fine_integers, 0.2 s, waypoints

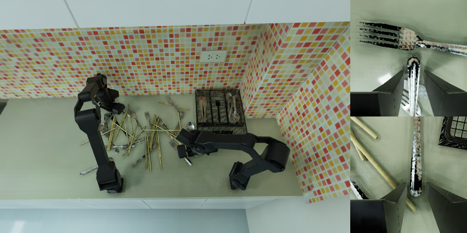R 161 -103 14, 29 2 -96, 14 -99 3, 25. L 414 361 14, -2 -2 -100, -46 -89 3, 25. Camera -192 -15 896, 54 1 -84, -2 -100 -3
16063,-10297,1418,30922,2273,4673,2520,41440,36095,1374,30304,-7389,-236,2501

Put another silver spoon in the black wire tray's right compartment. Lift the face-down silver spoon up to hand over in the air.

16054,-10311,1747,30987,2236,4763,2548,41438,36094,1356,30303,-7389,-238,2642
